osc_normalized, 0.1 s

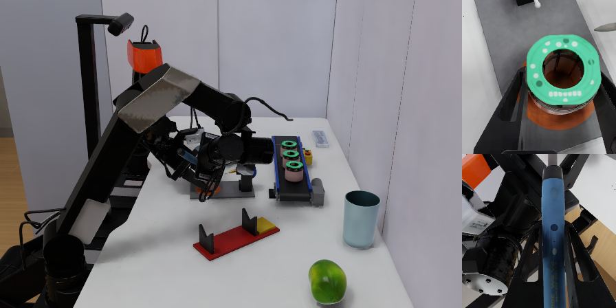R 242 -87 112, -40 75 -53, -12 -62 -78, 15. L 256 -16 27, 79 -19 -59, -23 -97 0, 43. Camera 354 -1099 573, -3 92 -40, 100 4 0

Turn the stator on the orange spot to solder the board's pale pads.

[-0.006, -0.019, 0.006, -0.001, 0.011, -0.005, 1.00, 0.000, 0.005, 0.017, 0.000, 0.000, 0.000, 0.26]
